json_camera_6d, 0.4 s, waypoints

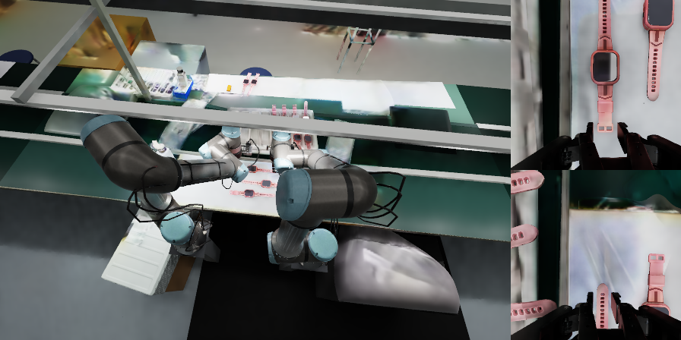R 103 -10 1163, -2 46 89, -8 88 -46, 28. L -107 -27 1167, -2 46 89, -8 88 -46, 36. Camera 1058, 2 -47 -88
{"right": {"position": [0.103, -0.010, 1.163], "rotation": [0.996, 0.083, -0.017, -0.081, 0.882, -0.464], "gripper": 0.028}, "left": {"position": [-0.107, -0.027, 1.167], "rotation": [0.996, 0.083, -0.019, -0.083, 0.882, -0.464], "gripper": 0.036}}

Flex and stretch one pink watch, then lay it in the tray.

{"right": {"position": [0.102, -0.002, 1.172], "rotation": [0.996, 0.088, -0.020, -0.087, 0.881, -0.464], "gripper": 0.028}, "left": {"position": [-0.108, -0.020, 1.178], "rotation": [0.996, 0.091, -0.022, -0.091, 0.879, -0.467], "gripper": 0.036}}
